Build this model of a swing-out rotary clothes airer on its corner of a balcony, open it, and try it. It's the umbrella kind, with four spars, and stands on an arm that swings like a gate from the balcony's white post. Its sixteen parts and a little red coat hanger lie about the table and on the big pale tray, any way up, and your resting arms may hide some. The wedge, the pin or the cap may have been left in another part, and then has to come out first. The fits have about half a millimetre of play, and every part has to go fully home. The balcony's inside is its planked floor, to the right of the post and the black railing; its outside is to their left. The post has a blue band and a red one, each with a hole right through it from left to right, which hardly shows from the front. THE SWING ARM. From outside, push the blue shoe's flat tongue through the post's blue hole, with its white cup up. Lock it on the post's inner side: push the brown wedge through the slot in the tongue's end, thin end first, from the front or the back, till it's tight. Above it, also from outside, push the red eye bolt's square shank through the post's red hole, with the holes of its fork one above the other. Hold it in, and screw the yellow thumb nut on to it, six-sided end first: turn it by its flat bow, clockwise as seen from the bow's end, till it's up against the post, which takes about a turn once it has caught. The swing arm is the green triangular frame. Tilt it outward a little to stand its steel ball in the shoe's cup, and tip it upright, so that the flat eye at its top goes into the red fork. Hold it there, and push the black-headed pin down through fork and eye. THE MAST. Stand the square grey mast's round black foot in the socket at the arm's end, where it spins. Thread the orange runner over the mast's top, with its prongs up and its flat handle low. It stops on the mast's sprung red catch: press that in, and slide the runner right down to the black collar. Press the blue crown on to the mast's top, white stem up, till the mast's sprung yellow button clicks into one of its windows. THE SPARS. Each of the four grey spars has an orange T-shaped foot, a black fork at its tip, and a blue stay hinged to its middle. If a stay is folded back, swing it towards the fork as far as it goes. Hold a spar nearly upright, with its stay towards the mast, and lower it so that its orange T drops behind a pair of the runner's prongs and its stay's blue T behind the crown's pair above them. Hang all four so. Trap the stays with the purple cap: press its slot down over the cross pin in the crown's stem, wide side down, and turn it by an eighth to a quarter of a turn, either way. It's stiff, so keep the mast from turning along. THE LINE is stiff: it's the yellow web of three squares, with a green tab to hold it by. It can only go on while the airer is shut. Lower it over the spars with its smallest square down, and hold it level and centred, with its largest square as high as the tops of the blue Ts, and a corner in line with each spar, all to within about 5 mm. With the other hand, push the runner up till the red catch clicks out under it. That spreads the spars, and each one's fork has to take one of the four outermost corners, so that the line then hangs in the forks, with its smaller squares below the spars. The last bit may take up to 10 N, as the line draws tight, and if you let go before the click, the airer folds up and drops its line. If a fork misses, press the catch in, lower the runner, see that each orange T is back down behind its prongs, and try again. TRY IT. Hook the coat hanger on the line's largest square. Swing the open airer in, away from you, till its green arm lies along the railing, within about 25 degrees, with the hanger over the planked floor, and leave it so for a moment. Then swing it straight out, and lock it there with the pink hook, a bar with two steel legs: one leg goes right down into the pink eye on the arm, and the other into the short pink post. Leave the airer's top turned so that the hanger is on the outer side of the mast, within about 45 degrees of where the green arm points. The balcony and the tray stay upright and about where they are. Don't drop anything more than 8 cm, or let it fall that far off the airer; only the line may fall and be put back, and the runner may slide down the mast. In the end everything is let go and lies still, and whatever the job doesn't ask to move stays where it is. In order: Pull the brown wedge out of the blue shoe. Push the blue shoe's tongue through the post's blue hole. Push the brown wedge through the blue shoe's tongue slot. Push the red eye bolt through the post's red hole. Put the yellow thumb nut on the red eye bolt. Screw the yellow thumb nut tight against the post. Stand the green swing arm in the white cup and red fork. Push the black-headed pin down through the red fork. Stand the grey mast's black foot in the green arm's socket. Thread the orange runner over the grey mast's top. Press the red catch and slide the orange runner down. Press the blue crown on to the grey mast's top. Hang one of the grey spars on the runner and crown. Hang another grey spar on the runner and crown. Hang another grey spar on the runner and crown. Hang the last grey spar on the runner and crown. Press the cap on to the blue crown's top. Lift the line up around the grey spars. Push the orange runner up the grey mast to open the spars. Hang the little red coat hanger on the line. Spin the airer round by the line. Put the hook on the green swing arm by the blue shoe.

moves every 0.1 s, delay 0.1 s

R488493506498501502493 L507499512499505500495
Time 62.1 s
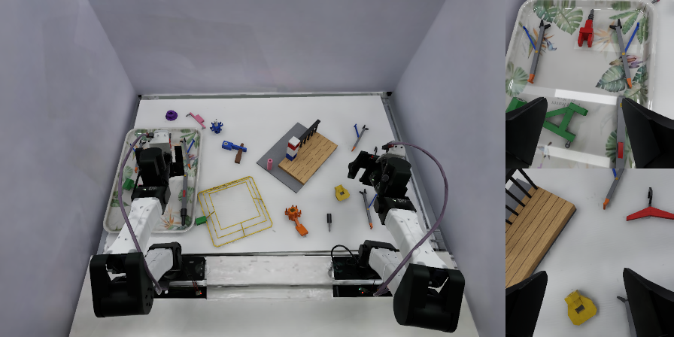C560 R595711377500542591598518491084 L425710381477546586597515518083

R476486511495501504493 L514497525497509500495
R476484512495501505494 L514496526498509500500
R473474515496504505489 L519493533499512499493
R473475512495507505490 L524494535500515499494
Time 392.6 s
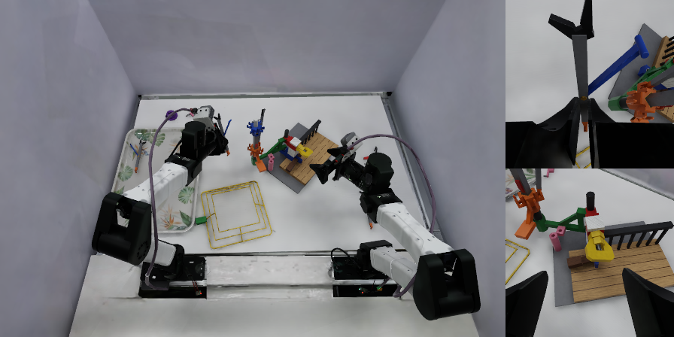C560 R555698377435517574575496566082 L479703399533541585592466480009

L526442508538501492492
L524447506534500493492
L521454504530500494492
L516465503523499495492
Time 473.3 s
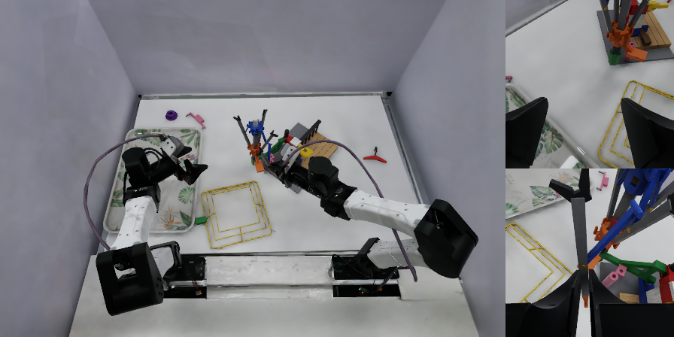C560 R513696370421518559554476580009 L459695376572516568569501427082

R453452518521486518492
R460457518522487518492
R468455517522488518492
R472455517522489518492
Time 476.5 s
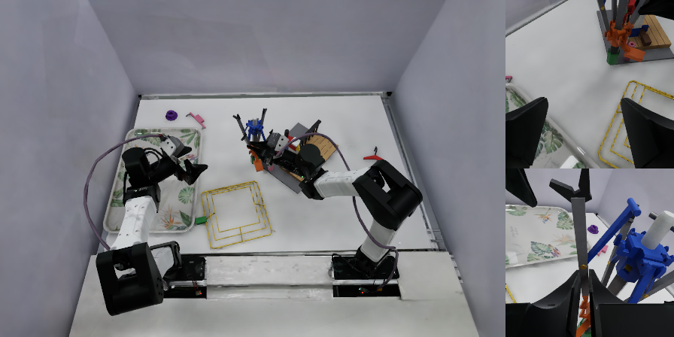C560 R498690384410487542544465583009 L459695376572516568569501427082

hold
hold
hold
hold
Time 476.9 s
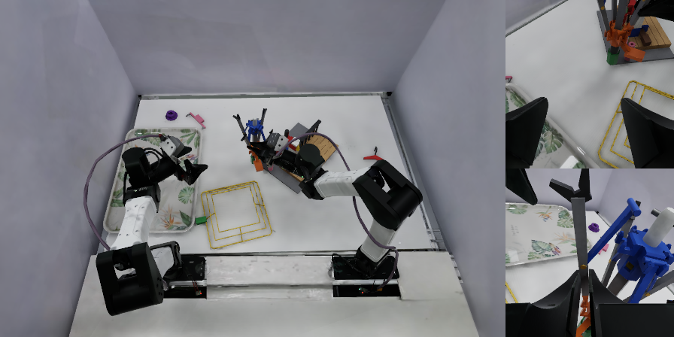C560 R498691384410488542544465583009 L459695376572516568569501427082

hold
R501500503500501500492
R501502505499503501492
R500503507498503501492
R501506507498503501492
R502508509498503500492
R502510507
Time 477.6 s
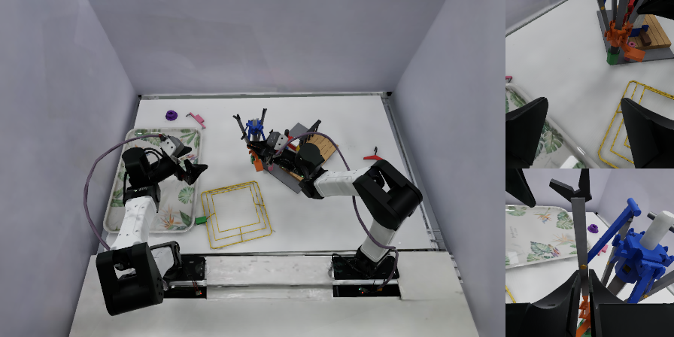C560 R497690385411487543545466583009 L459695376572516568569501427082

R502509506
R502507505
R501506505
R501506505
R501506505
R501505504
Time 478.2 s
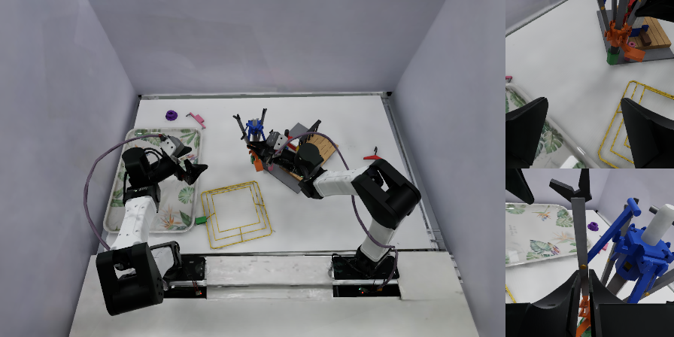C560 R498692385411488543545466583009 L459695376572516568569501427082

R502501503
R501498501
R501497500
R501497500
R501498500
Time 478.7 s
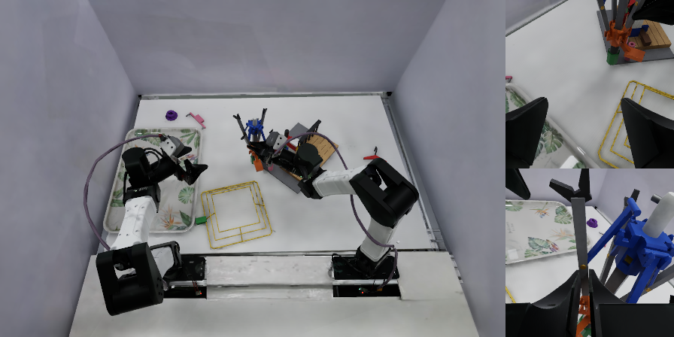C560 R498693386411489545546467582009 L459695376572516568569501427082

hold
hold
hold
hold
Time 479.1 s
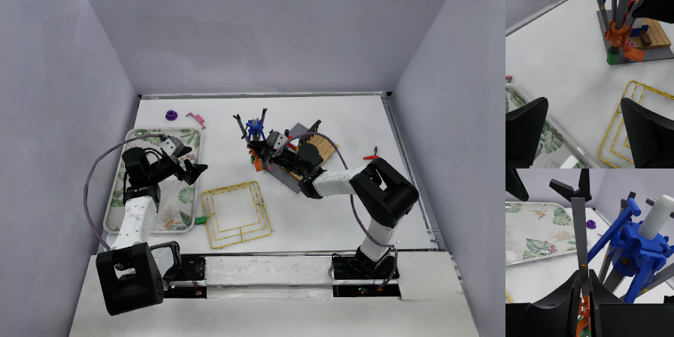C560 R498693387412488545547467582009 L459695376572516568569501427082

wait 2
R500504499
R500506500
R500509500
R500511500
R500512499
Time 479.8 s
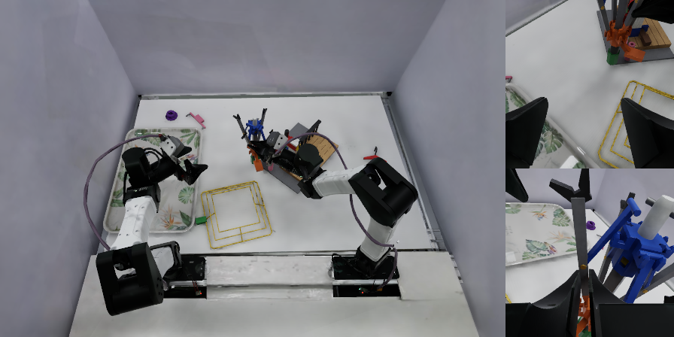C560 R498693387412487545547466582009 L459695376572516568569501427082

R500512499
R500513498
R501515498
R501516497
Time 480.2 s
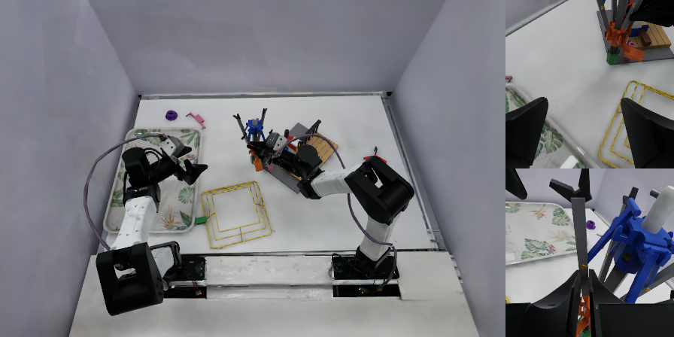C560 R498694387412487545547466582009 L459695376572516568569501427082

R501516497
R502515497
R502515496
R502514496
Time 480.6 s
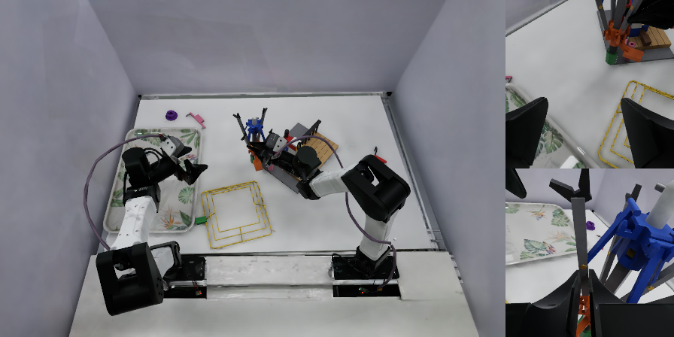C560 R497695388412485545547466581009 L459695376572516568569501427082

R502512496
R502513496
R502512496
R502511496
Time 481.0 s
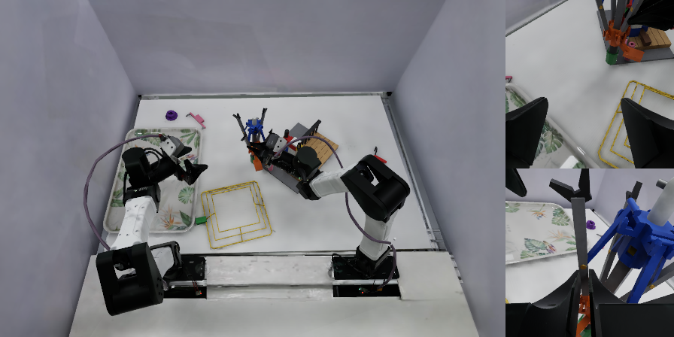C560 R498696387412486545547466581009 L459695376572516568569501427082

R501510497
R500510498
R500509499
R500509499
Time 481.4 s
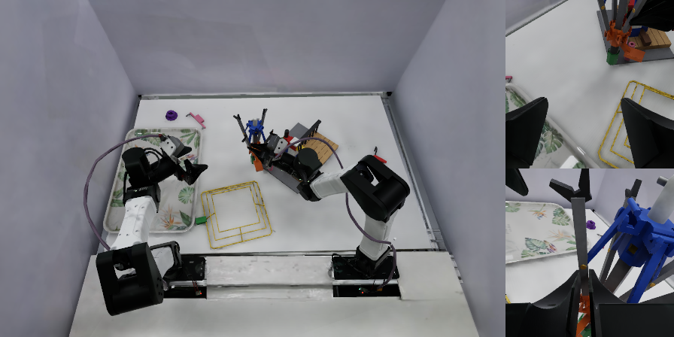C560 R498696387412485545547466581009 L459695376572516568569501427082

R500509499
R500509500
R500508500
R500508500
R500508500
R500508500
R500508500
R500508500
R500508500
R500507500
R500507500
R500506500
R500506500
R500506500
R500506500
R500506500
R500505500
R501505501
R501505501
R501505501
R500505500
R500499499
R500493498500499498492
R501493498
R501494499
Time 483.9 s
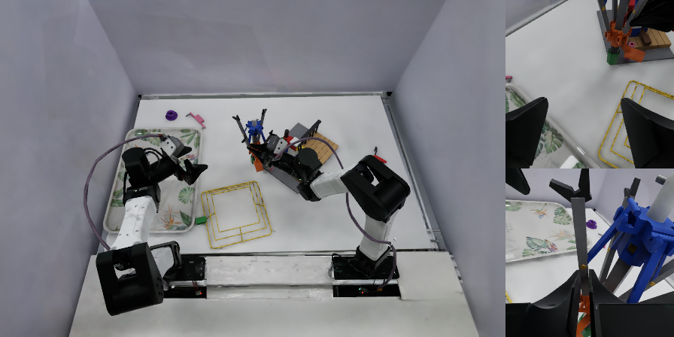C560 R498696386411486544546466582009 L459695376572516568569501427082

R500493499
R500493500
R500493500
R500493500
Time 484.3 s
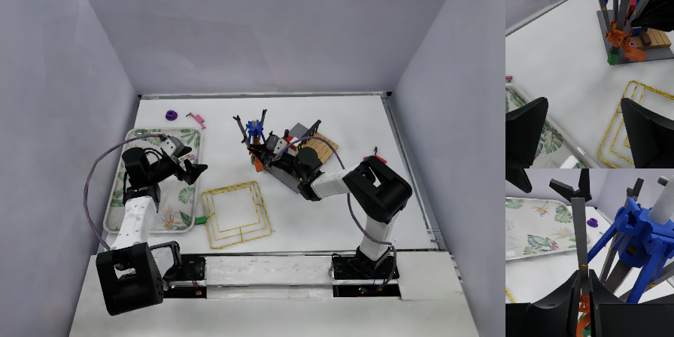C560 R498696386411487544545465582009 L459695376572516568569501427082

R500494500
R500494501
R500494501
R500494501
